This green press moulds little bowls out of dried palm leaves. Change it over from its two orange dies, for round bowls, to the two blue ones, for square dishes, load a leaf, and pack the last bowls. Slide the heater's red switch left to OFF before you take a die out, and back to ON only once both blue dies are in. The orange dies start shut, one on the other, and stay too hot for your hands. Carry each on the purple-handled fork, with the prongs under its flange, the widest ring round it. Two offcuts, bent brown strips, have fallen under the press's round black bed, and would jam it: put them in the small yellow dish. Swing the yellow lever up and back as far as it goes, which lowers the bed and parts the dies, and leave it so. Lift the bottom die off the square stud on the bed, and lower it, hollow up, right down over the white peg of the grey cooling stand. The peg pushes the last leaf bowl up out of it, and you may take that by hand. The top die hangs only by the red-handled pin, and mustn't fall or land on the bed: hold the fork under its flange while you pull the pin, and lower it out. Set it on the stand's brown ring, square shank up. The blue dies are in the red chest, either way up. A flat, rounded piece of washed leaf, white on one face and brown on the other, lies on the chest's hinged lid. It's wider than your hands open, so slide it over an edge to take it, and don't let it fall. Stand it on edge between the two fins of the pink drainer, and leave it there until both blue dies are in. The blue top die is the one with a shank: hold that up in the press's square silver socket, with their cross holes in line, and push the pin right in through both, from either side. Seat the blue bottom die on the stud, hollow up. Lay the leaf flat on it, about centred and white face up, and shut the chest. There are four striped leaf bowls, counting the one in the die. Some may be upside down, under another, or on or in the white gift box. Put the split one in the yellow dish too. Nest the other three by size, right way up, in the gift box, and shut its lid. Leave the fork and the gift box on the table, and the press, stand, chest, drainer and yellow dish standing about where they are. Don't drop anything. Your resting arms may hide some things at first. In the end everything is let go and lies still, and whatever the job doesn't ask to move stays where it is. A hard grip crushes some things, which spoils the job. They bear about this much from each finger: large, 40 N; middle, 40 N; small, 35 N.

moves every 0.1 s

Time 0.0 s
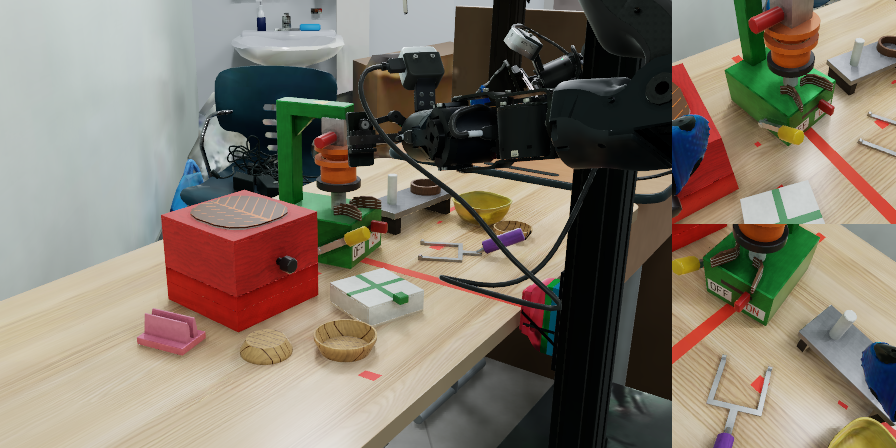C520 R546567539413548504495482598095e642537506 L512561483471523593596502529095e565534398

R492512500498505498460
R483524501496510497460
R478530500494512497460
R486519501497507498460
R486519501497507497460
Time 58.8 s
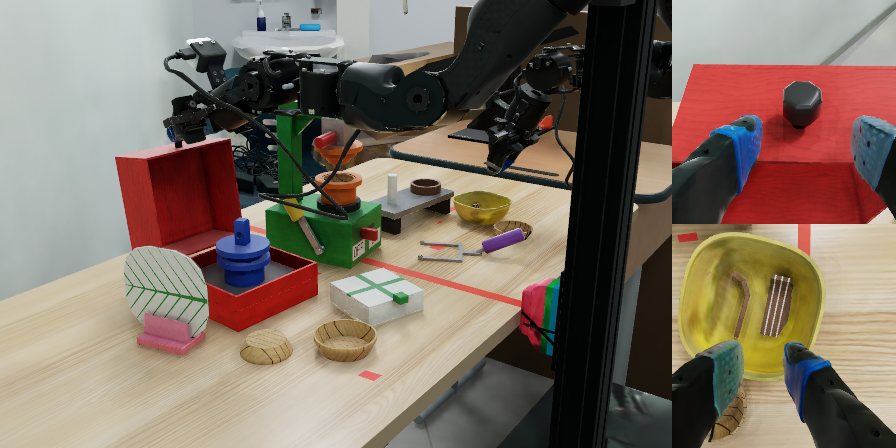C520 R566602577469593521561503579018e624544527 L442567512433544560567501574044e523543453

L518490481497497494496
L523490478493496488500
L523497479491495488500
L522510480490495488500
L523524481490496487500
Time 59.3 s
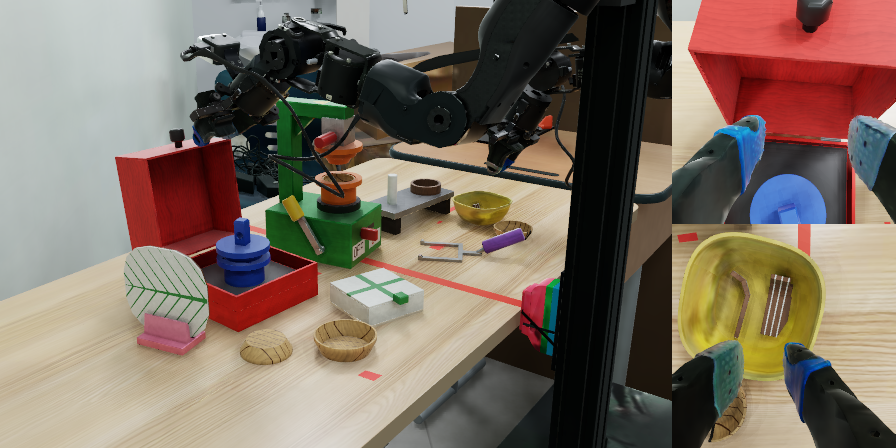C520 R566602577469593521561503579018e624544527 L453568501441566546561499579041e528547449

L521527483491496488500
L514520488493497491500
L515519489493498491500e501501493
L515520488493497491500e500501493
L514520487493497491500
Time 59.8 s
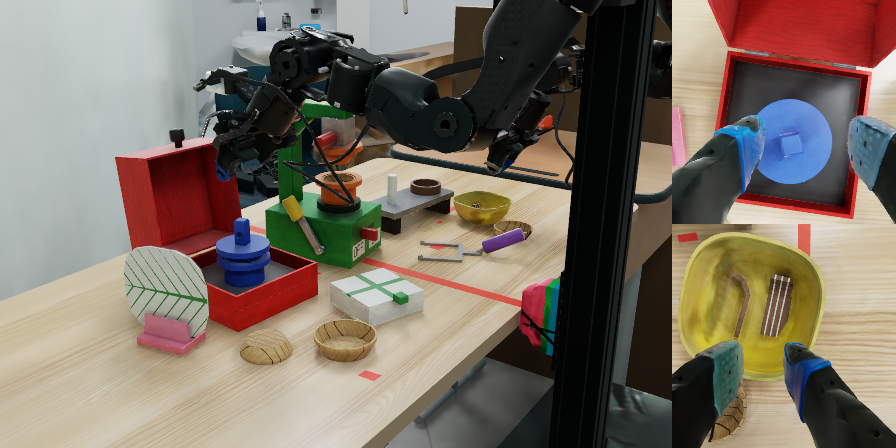C520 R566602577469593521561503579018e624544527 L461578495451580534556500583041e529549447

L509513492496499495500
L507510494497499496500
L508512492496498495500
L508512492496498495500
L507511494497499495500
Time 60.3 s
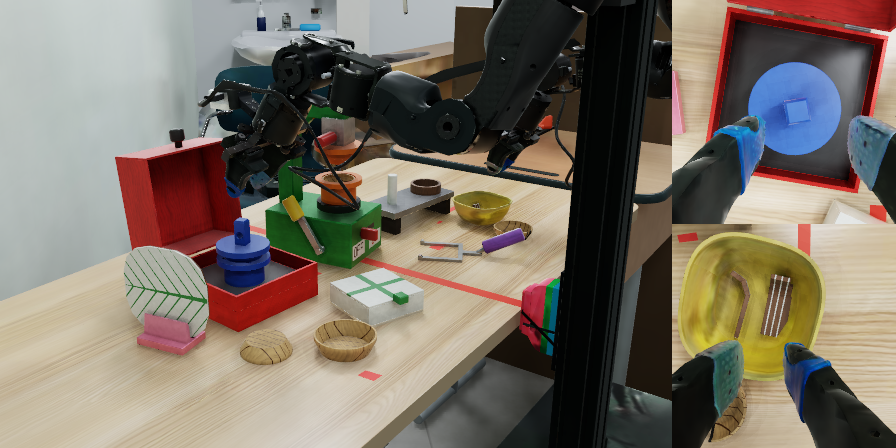C520 R566602577469593521561503579018e624544527 L464583492456586528554500584041e530549447

L506509495497499496500
L506508495497499497500
L505507496498499497500
L506508496498499497500
L505507496498499497500e498499495
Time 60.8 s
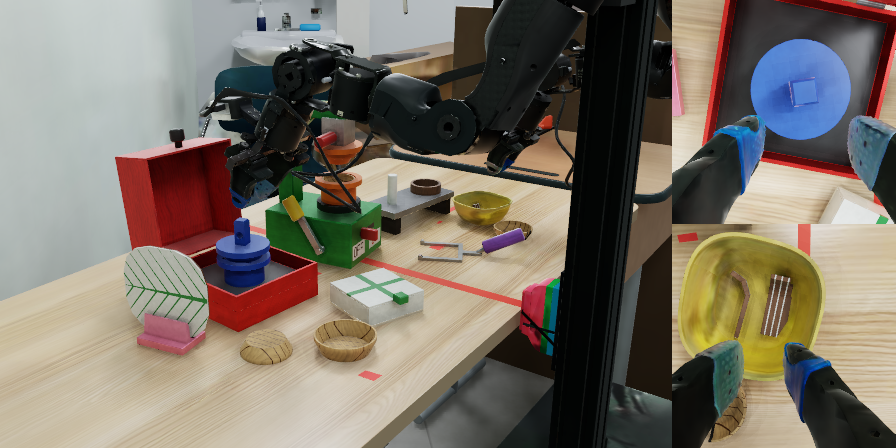C520 R566602577469593521561503579018e624544527 L467586490460588524553500585041e530549446

L504505496e497499494
L501503497
L501501499
L501502499
hold
hold
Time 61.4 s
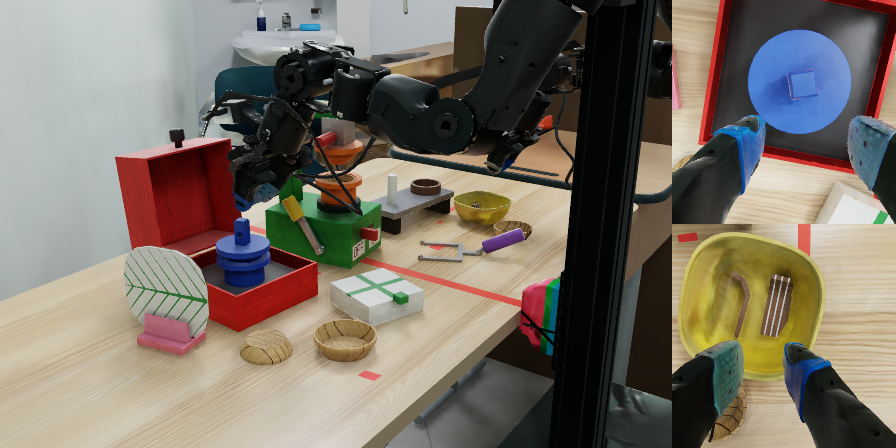C520 R566602577469593521561503579018e624544527 L467587490461589523552501585041e529549446

hold
hold
L495509503500495500500
L490517508500489501500
L492519510500493500500
L494516510
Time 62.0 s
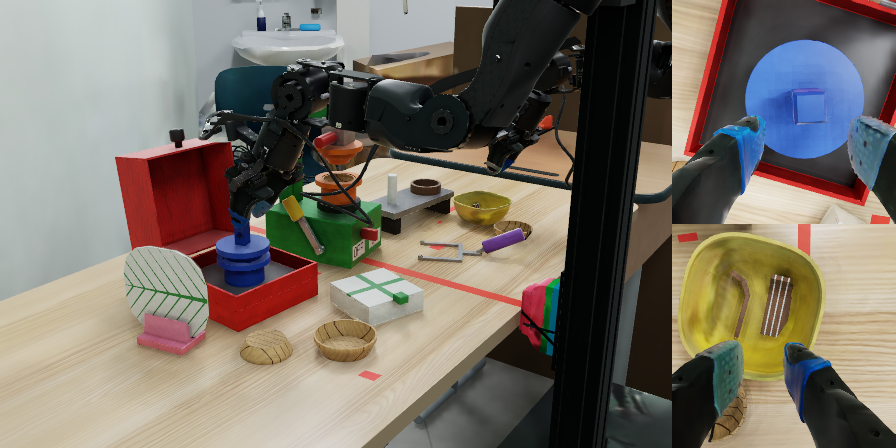C520 R566602577469593521561503579018e624544527 L464594491459589519544501590041e529548449

L495511505
L497507504
L498503505
L499501504
L499499504502501500460
